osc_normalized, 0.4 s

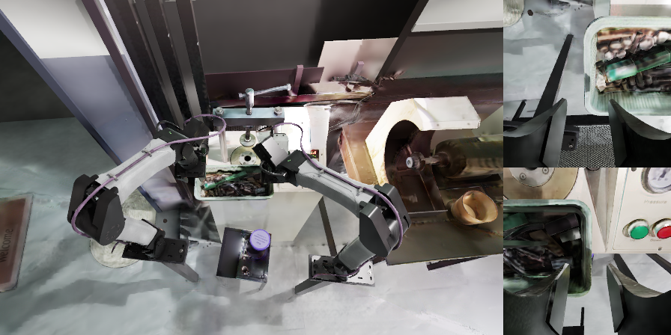R 266 -56 107, 54 9 -83, 14 -99 -2, 41. L 227 212 104, 25 3 -97, 14 -99 0, 45. Camera -165 -10 936, 48 3 -88, 11 -99 2

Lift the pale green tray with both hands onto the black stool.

[0.001, 0.009, -0.107, -0.004, 0.004, 0.000, 0.03, -0.004, -0.002, -0.099, 0.000, 0.000, 0.000, -0.02]
